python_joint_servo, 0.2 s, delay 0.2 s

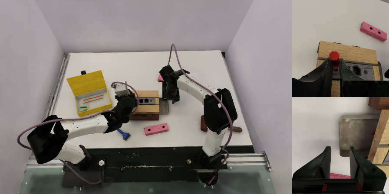R joints 29 105 80 -52 8 29, 320 -139 81, 26 0 -97, 2 100 1, 38. L joints -53 80 38 21 -46 -35, 315 69 160, 96 -8 -25, 0 -95 31, 13. Camera -177 -4 944, 52 0 -85, -1 -100 0
right.servo_j([0.502, 1.839, 1.393, -0.899, 0.133, 0.504])
right.gripper.move(0.038)
left.servo_j([-0.928, 1.401, 0.660, 0.374, -0.808, -0.608])
left.gripper.move(0.013)

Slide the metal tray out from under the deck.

left.servo_j([-0.945, 1.468, 0.631, 0.456, -0.820, -0.617])
left.gripper.move(0.000)
